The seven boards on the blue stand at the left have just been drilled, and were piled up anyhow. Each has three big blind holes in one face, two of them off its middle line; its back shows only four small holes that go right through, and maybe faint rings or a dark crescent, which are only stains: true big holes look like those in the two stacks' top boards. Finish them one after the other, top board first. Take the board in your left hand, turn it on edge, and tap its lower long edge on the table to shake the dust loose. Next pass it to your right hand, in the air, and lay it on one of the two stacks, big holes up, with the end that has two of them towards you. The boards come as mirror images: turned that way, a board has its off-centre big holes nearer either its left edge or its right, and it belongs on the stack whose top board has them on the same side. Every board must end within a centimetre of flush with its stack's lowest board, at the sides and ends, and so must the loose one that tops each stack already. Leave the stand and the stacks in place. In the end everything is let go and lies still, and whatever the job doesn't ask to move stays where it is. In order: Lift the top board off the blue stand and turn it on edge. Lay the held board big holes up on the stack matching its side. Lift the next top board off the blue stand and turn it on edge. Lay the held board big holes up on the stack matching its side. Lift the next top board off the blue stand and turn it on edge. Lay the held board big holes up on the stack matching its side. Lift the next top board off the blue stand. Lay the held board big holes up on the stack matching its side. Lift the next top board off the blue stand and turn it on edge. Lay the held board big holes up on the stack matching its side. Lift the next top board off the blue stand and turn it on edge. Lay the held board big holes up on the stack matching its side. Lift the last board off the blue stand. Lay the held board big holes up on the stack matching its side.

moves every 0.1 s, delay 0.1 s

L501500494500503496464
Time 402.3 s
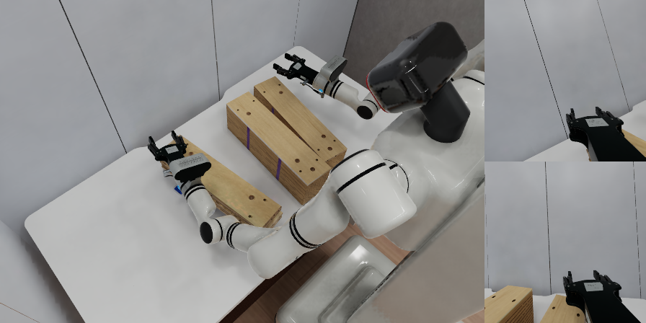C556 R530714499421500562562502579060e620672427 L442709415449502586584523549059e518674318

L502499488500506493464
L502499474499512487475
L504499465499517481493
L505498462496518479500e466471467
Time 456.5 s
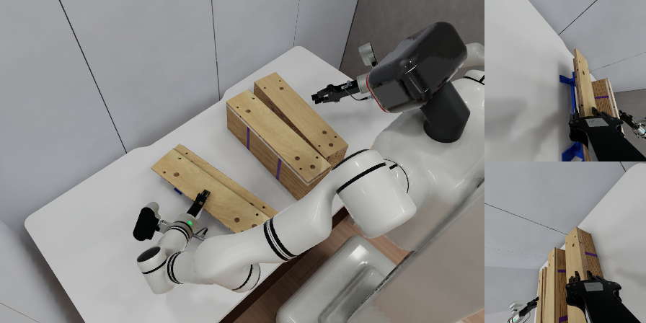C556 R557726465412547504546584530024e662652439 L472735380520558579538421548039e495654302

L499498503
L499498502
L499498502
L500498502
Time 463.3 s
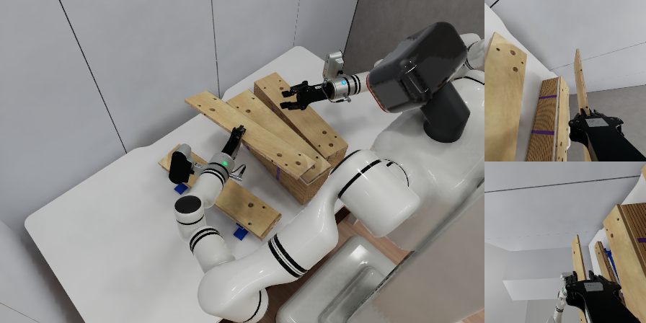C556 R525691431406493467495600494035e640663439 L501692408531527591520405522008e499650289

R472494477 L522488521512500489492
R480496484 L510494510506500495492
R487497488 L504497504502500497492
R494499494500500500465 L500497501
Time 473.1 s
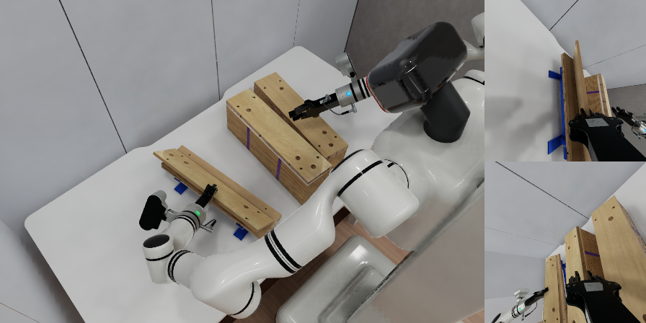C556 R535716438412547495543584533024e654650446 L479724380523561576540423550008e495644290

L478481476479500518492
L474484472477502522492
L472488471476502523492
L476501477476503523492
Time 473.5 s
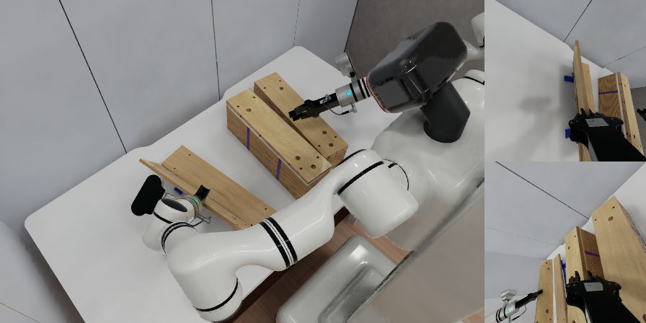C556 R535716438412547495543584533024e654650446 L471720368505585553552452571008e488621288

L479510486477505524492
L489526501480507521492e484509547
L494542508482506519492e488548539
L498542510488505513492e493554526
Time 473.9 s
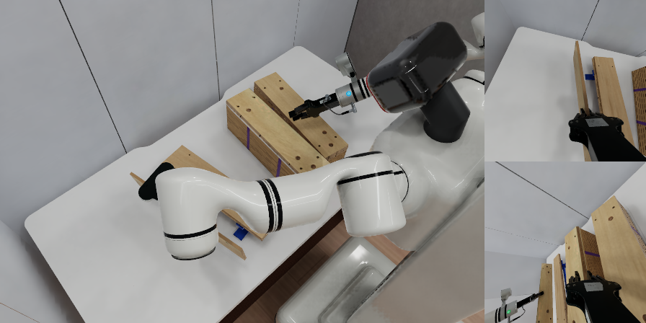C556 R535716438412547495543584533024e654650446 L465727361483595526559489580008e483609302

L502531511495504507492e499542513
L502515504
L502506499
hold
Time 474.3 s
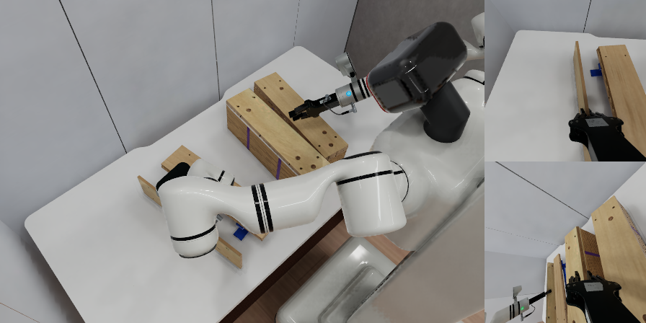C556 R535716438412547495543584533024e654650446 L465738363476595519563501578008e481623308

hold
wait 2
L500503500
L500506500
L501507500
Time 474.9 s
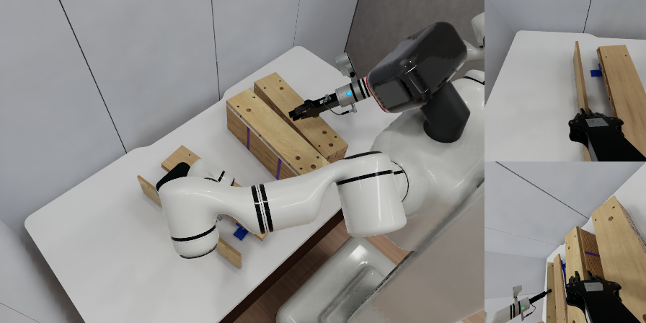C556 R535716438412547495543584533024e654650446 L465738363475595519563501578008e481624308

L501507500
L501508499e503511495
L501507499e503511494
L502506498
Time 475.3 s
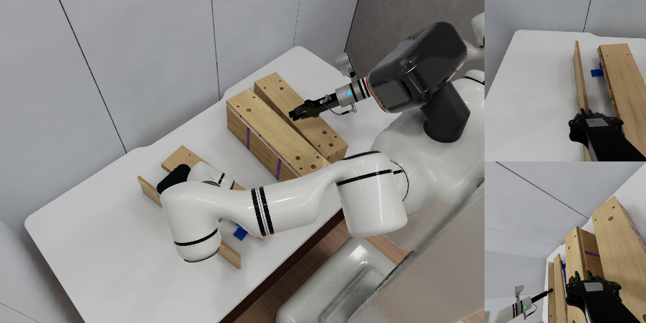C556 R535716438412547495543584533024e654650446 L464740364475595520563501578008e482627308

L500500500500500500492
L500500500
hold
hold
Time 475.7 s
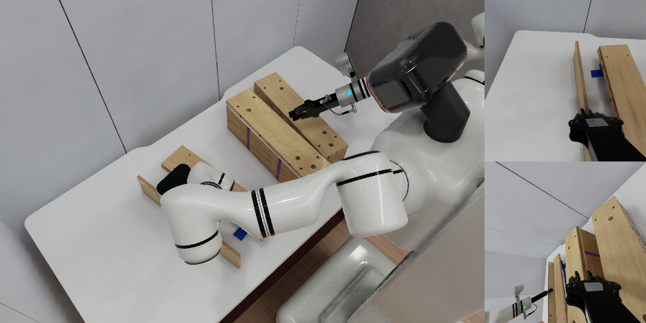C556 R535716438412547495543584533024e654650446 L464740364474595520563501578008e482627307

hold
hold
R501494500503496500512 L500491500
R501487501505493501512 L500482500
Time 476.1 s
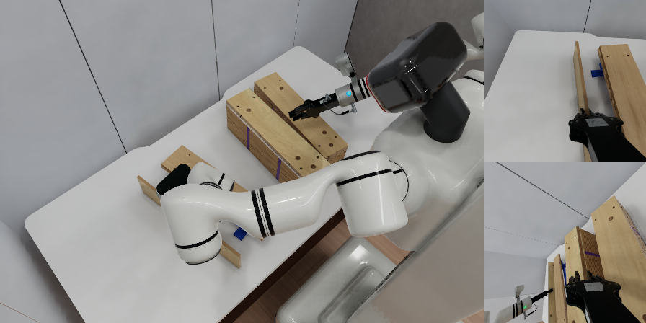C556 R536716438412547494543584534026e654649446 L464740364475595520563501578008e482626307

R501476501511488501508 L499461502500503500492
R501468501515483502500 L500445503500506501492
R498464499518478503500 L504437510501512501492
R497466498520477503500 L511438514501518501492e506455490
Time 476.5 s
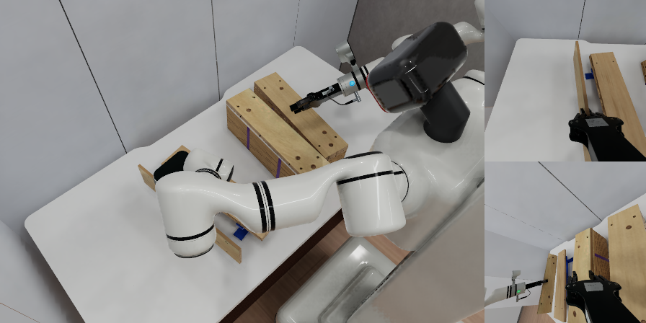C556 R536706437413546484532579553035e653639452 L466725364477595521568500573008e481615305

R494468496520477503500 L519446524501525501492e506466494
R492470495520477502500 L525456527501529501492
R491472494521477502500 L530468531501531500492
R491471494521477503500 L530476534501532500492
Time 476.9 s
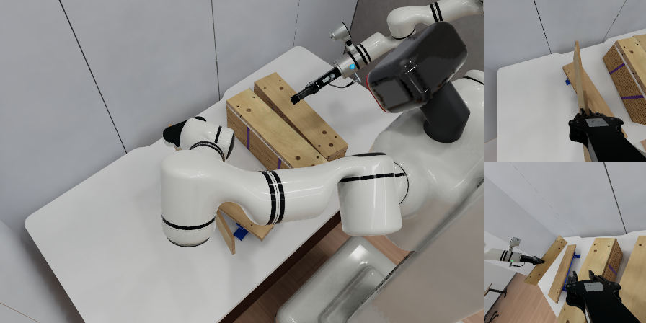C556 R533693434419549469508562578035e646625458 L476706373486595528591501542008e483602304

R491472493520476503500 L531481536500532500492
R490472494520476503500 L533483537501533499492
R490471493520477504500 L534483539501533499492
R490471493519477504500 L534484539500532499492
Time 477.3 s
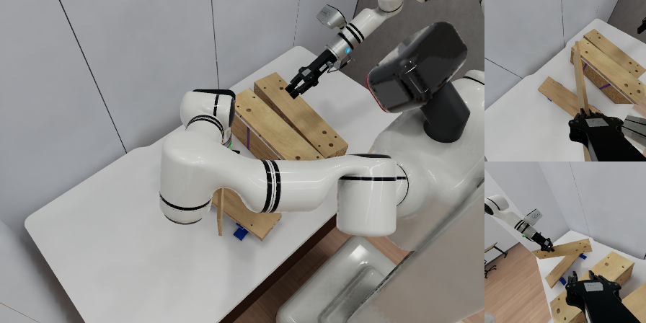C556 R530683431429556458477538590035e636613460 L488698387501595531600501494008e482602312

R490471492519477503500e472469497 L536484541500533499492
R489471493520477503500e470469494 L537483541501533498492
R485485488519477504500 L536484540501532498492
R481500485519478504500 L535485539500530499492
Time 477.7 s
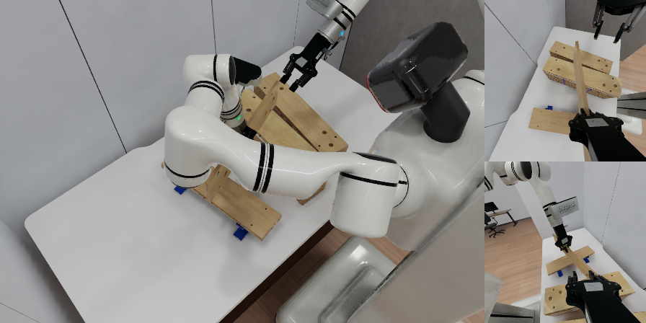C556 R527673427441566453447513584035e626603459 L501693402516595527585501448008e481606327

R482522482511486501500 L528488530500522499492
R483535483505494501500 L522491521500515498492
R490534489 L510496509500507499492
R494522492 L506498504
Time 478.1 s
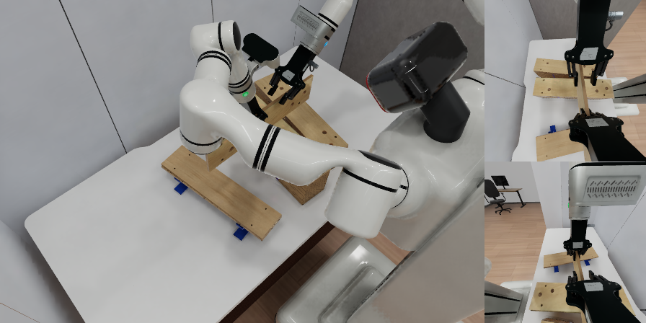C556 R520681421447571453433500575035e615605458 L509689412524595521567500426008e485608342

R496510498500500500465 L502499501
R499505500500500499465 L502499501
R500501501500500500477 L502498501
R500501501500500500493 L501498501
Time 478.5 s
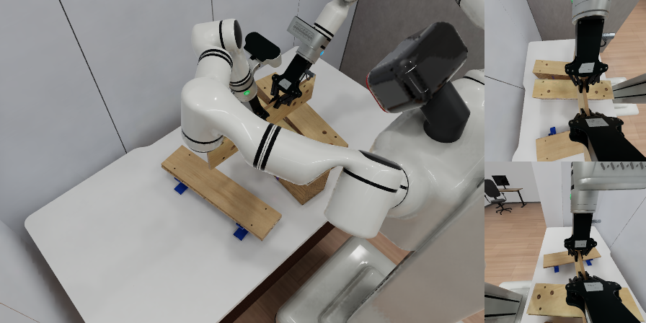C556 R519685420447571453433500574008e612609458 L510689412524595521567500426008e485608343

R500501501500500500492
R500501501501500500492
hold
hold
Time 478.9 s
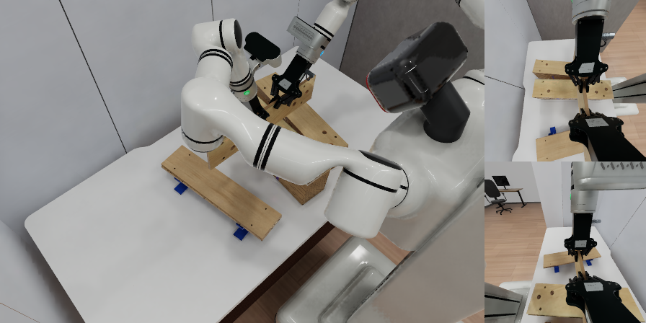C556 R519685420447571453433500574008e612609458 L510689412524595521567500425008e485608343

hold
hold
L501499501500500500516
L501499501500500500516
L497491497500500500514
